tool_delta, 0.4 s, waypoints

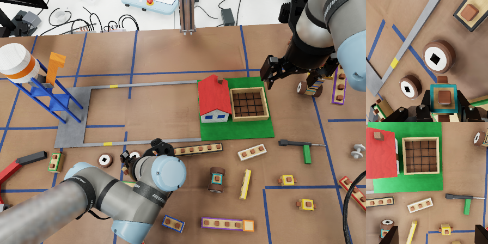R 226 494 311, 4 100 2, 100 -4 1, 87. L -217 770 180, -51 82 23, 57 53 -63, 32. Camera 828, -5 91 41, 100 5 0

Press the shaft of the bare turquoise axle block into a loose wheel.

R500500500 L481454529511485558469
